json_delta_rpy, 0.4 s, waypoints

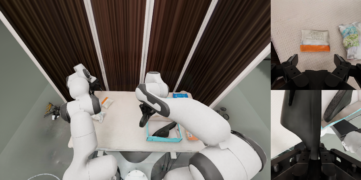R 353 -31 295, -35 2 -94, -44 -89 15, 11. L 660 432 118, -20 -43 -88, -91 41 0, 85. Camera -61 52 1060, 65 1 -76, 6 -100 3

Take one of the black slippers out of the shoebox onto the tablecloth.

{"right": {"position": {"x": -23.2, "y": 97.3, "z": -32.4}, "rotation": {"roll": 13.8, "pitch": 3.0, "yaw": 24.3}, "grip": 0.00}, "left": {"position": {"x": 0.1, "y": 0.0, "z": 0.0}}}
